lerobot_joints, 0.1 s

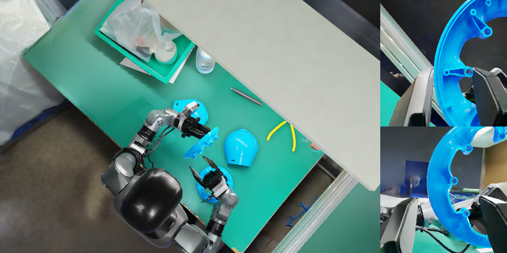R joints -5 -20 9 -17 39 -16 69, 183 -25 213, 15 90 41, 98 -19 7, 48. L joints -35 14 10 6 -47 57 -68, 279 7 194, 15 -91 39, -72 17 67, 29. Camera 153 -15 1171, 11 9 -99, 62 -79 0
{"right_j1.pos": -4.7, "right_j2.pos": -20.0, "right_j3.pos": 9.5, "right_j4.pos": -16.9, "right_j5.pos": 39.1, "right_j6.pos": -16.0, "right_j7.pos": 69.4, "right_grip.pos": 59, "left_j1.pos": -35.0, "left_j2.pos": 14.3, "left_j3.pos": 9.9, "left_j4.pos": 6.2, "left_j5.pos": -47.4, "left_j6.pos": 57.3, "left_j7.pos": -68.1, "left_grip.pos": 36}

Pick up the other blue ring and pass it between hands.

{"right_j1.pos": -5.1, "right_j2.pos": -19.7, "right_j3.pos": 10.1, "right_j4.pos": -17.0, "right_j5.pos": 39.7, "right_j6.pos": -15.7, "right_j7.pos": 69.6, "right_grip.pos": 59, "left_j1.pos": -35.5, "left_j2.pos": 14.2, "left_j3.pos": 9.8, "left_j4.pos": 6.2, "left_j5.pos": -47.9, "left_j6.pos": 57.4, "left_j7.pos": -68.5, "left_grip.pos": 0}
